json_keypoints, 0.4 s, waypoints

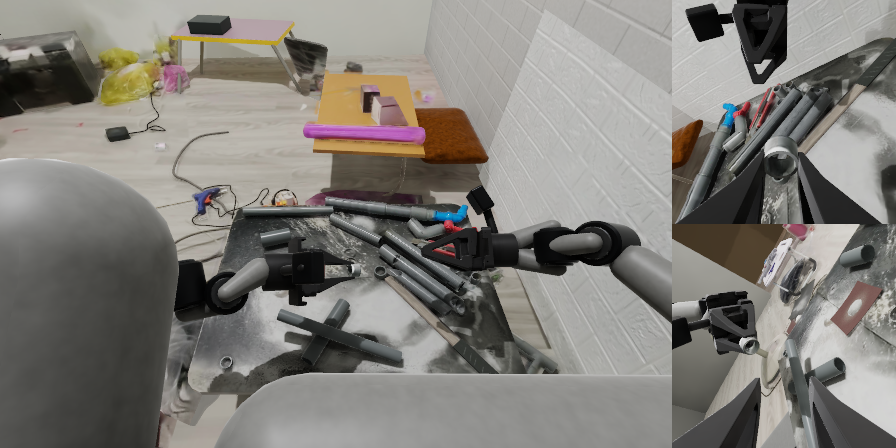R 422 -91 154, 8 99 -12, 52 -15 -84, 30. L 377 52 160, 22 -93 -29, -84 -3 -54, 20. Base. Camera 63 58 611, 68 2 -73, 1 -100 -2
{"right": {"points": [412.5, -209.9, 169.2, 408.8, -87.5, 175.5, 434.9, -94.8, 133.5]}, "left": {"points": [351.1, 163.7, 195.1, 360.7, 51.4, 149.3, 394.3, 52.6, 170.5]}, "base": [0.0, 0.0, 0.000]}

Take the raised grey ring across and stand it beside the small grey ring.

{"right": {"points": [416.2, -236.9, 192.6, 421.7, -122.8, 148.0, 447.7, -148.4, 113.9]}, "left": {"points": [329.5, 227.0, 224.0, 332.7, 143.4, 136.3, 362.6, 136.1, 151.0]}, "base": [0.0, 0.0, -0.001]}
